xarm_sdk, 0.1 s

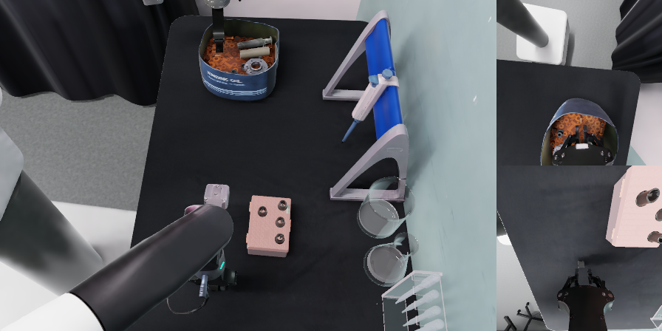R 445 -97 49, 1 0 -100, 100 4 1, 24. L 374 458 110, -3 -1 -100, -19 98 0, 10. Camera 533 -286 888, -6 48 -88, 99 12 0
right.set_servo_cartesian([445.0, -97.3, 49.0, 179.4, 0.2, 92.1])
right.set_gripper_position(289)
left.set_servo_cartesian([373.6, 457.9, 110.4, -179.7, -1.6, -169.3])
left.set_gripper_position(126)

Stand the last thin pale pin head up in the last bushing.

right.set_servo_cartesian([441.9, -96.0, 28.5, 180.0, 0.1, 92.3])
right.set_gripper_position(288)
left.set_servo_cartesian([367.5, 457.7, 90.5, -179.8, -1.9, -169.2])
left.set_gripper_position(114)
